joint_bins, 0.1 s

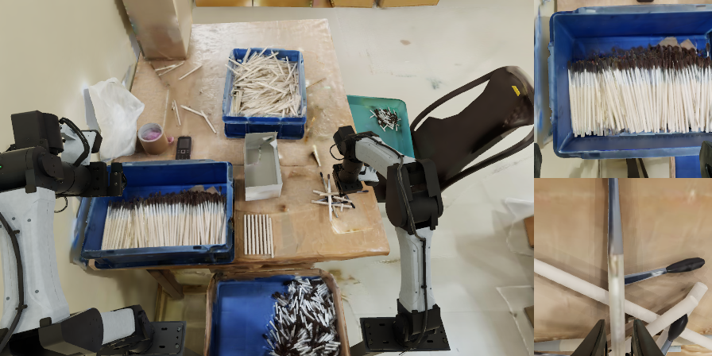R joints 12 133 102 -59 -1 92, 429 -237 35, -2 1 -100, -98 -18 2, 18. L joints 13 76 98 -84 6 11, 270 376 355, 48 0 -88, 2 -100 1, 98. Camera -112 26 950, 55 -2 -84, -2 -100 1

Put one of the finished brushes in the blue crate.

128 128 128 128 128 128 44 128 128 128 128 128 128 255
